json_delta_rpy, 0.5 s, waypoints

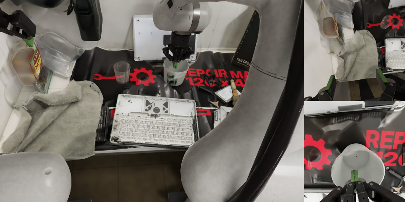R 581 -214 95, -2 1 -100, 4 -100 -1, 2. L 345 269 371, 43 -1 -90, -2 -100 0, 87. Camera -125 -5 694, 64 -11 -76, -10 -99 6

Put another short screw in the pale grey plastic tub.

{"right": {"position": {"x": 3.7, "y": -4.1, "z": -30.4}, "rotation": {"roll": -0.4, "pitch": -0.6, "yaw": 1.6}, "grip": 0.00}}
